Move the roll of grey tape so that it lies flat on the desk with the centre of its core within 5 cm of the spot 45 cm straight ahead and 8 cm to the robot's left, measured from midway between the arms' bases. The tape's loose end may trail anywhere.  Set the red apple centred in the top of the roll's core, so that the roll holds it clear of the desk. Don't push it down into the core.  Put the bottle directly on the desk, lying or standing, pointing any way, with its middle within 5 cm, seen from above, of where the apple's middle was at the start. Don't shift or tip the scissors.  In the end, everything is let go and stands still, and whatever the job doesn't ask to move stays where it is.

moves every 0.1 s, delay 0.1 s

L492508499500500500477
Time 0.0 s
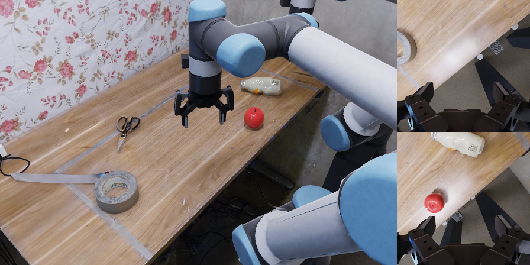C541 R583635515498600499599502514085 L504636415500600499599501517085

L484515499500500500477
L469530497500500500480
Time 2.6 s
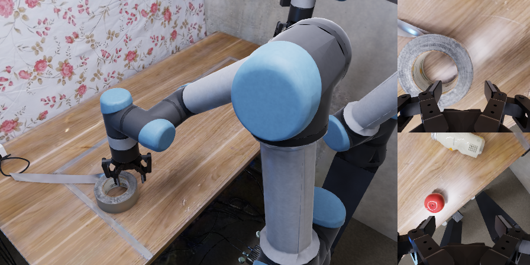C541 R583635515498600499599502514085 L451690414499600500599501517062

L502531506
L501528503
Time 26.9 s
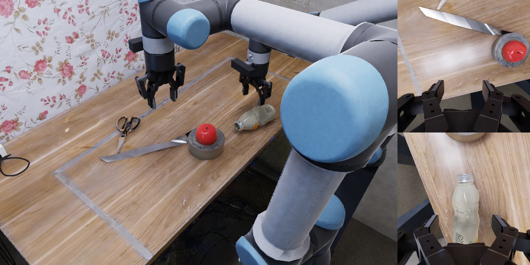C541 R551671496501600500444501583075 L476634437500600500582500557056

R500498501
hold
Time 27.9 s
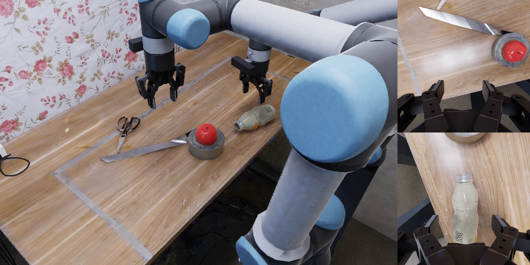C541 R551671497501600500444501583075 L476634437500600500582500557056

hold
hold
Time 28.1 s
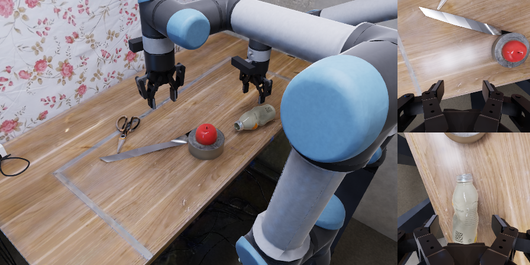C541 R551671497501600500444501583075 L476634437500600500582500557056

done
